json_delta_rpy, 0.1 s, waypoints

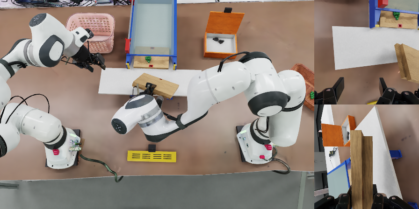R 182 21 264, 72 -33 -61, -57 23 -79, 33. L 265 277 332, -2 -35 -94, -5 -94 35, 66. Camera -304 -4 1267, 38 1 -93, -2 -100 -1

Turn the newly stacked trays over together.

{"right": {"position": {"x": 9.8, "y": 13.1, "z": -28.6}, "rotation": {"roll": -6.1, "pitch": -17.2, "yaw": 10.0}, "grip": 0.00}, "left": {"position": {"x": 0.3, "y": 0.0, "z": 0.1}, "rotation": {"roll": 0.1, "pitch": 0.0, "yaw": -0.1}}}
